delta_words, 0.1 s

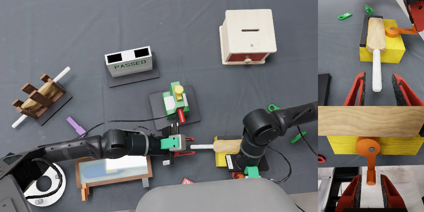R 242 840 -17, 1 87 -50, 100 1 3, 33. L 93 840 64, 91 41 1, 3 -4 -100, 30. Camera 921, 0 98 22, 100 0 0

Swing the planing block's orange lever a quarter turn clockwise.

R down 5 near 5 tipnear 1 cw 1 open 1 L right 0 close 1
